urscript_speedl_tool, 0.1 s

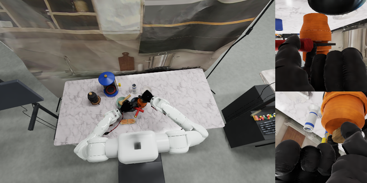R 10 1156 552, -42 90 -5, 43 15 -89, 22, tips 4 -144 198, -6 -163 186, -12 -132 120, 20 -127 119, 24 -145 107. L -48 1224 502, 79 61 -6, 37 -40 84, 20, tips -9 141 207, -4 164 191, -15 134 118, 3 130 109, 11 131 104. Camera 1367, -2 88 48, 100 3 0

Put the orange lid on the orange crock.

speedl(in_tool([0.000, 0.000, 0.000, 0.02, 0.01, -0.03]), a=5) # right
rq_move(134) # right
set_thumb([-0.016, 0.015, 0.005]) # right
set_index([-0.010, -0.016, 0.006]) # right
set_middle([0.000, 0.000, 0.000]) # right
set_ring([0.000, 0.000, 0.000]) # right
set_little([0.000, 0.000, 0.000]) # right
speedl(in_tool([0.000, 0.000, 0.000, 0.00, 0.00, 0.00]), a=5) # left
rq_move(255) # left
set_thumb([0.000, 0.000, 0.000]) # left
set_index([0.000, 0.000, 0.000]) # left
set_middle([0.000, 0.000, 0.000]) # left
set_ring([0.000, 0.000, 0.000]) # left
set_little([0.000, 0.000, 0.000]) # left
